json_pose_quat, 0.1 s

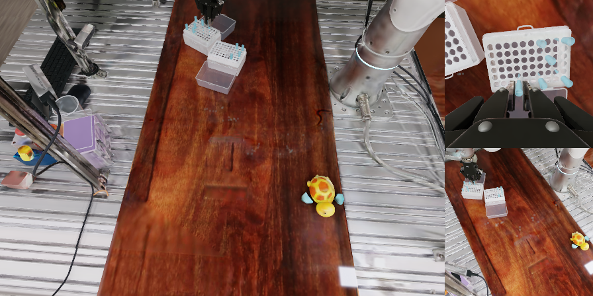R 509 -209 88, 1 0 -100, 79 -61 0, 9. Camera 399 597 691, 4 -45 -89, -100 -7 0
{"arm": {"position": [0.509, -0.209, 0.088], "rotation": [0.001, 0.897, 0.441, 0.002], "gripper": 0.009}}

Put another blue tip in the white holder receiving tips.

{"arm": {"position": [0.508, -0.210, 0.080], "rotation": [0.001, 0.897, 0.441, 0.000], "gripper": 0.000}}
